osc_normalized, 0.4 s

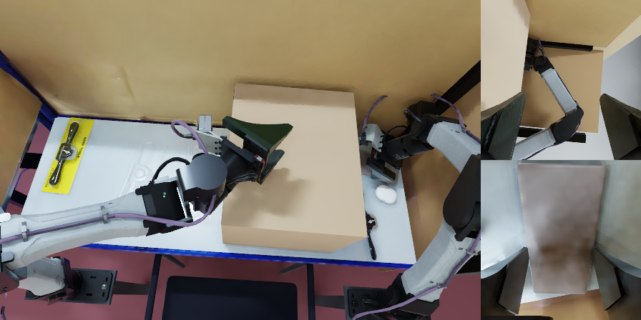R 391 -419 10, 9 40 -91, 96 -29 -3, 76. L 276 -78 338, 81 -57 -8, 9 -2 100, 86. Camera 1 -5 860, 40 0 -91, 6 -100 3

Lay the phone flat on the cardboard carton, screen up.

[-0.013, 0.016, 0.200, 0.002, 0.004, -0.055, -0.14, 0.000, 0.000, 0.000, 0.000, 0.000, 0.000, -1.00]
